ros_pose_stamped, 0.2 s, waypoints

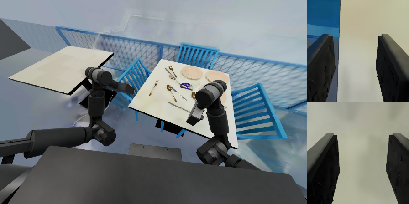R 411 -212 62, 0 0 -100, -88 47 0, 27. L 568 227 94, 40 -28 -87, -27 -94 18, 25. Base. Head 6 54. Camera 152 8 603, 56 6 -82, 10 -99 0
right_pose: {position: {x: 0.4105, y: -0.2123, z: 0.0623}, orientation: {x: -0.513, y: 0.858, z: 0.000, w: 0.001}}
right_gripper: {position: 0.0272}
left_pose: {position: {x: 0.5685, y: 0.2267, z: 0.0942}, orientation: {x: 0.961, y: -0.114, z: 0.223, w: 0.121}}
left_gripper: {position: 0.0252}
base: {forward: 0.0000, left: 0.0000, turn_left: 0.000}
head: {pan: 0.100, tilt: 0.949}

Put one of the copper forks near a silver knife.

right_pose: {position: {x: 0.4107, y: -0.2124, z: 0.0625}, orientation: {x: -0.513, y: 0.858, z: 0.000, w: 0.002}}
right_gripper: {position: 0.0258}
left_pose: {position: {x: 0.5685, y: 0.2267, z: 0.0944}, orientation: {x: 0.960, y: -0.114, z: 0.224, w: 0.121}}
left_gripper: {position: 0.0254}
base: {forward: 0.0094, left: -0.0010, turn_left: 0.008}
head: {pan: 0.100, tilt: 0.947}
